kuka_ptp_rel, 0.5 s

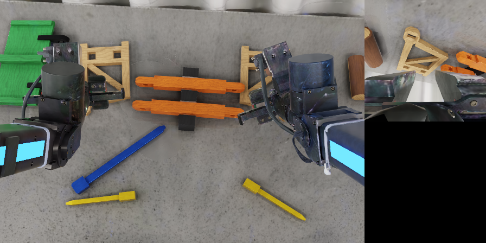R joints 10 132 72 9 -6 -11, 510 -153 62, 60 18 -78, -35 93 -6, 35. L joints -9 138 69 23 -10 -8, 529 196 43, 71 5 -70, -7 100 0, 36. Camera 163 2 834, 35 1 -94, 2 -100 0

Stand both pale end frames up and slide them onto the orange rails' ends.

R: PTP_REL {A1 -0.24, A2 2.38, A3 -2.22, A4 7.83, A5 5.28, A6 10.14}
R: GRIP(36.6)
L: PTP_REL {A1 -0.02, A2 -0.05, A3 -0.09, A4 0.06, A5 -0.05, A6 -0.01}
L: GRIP(34.5)
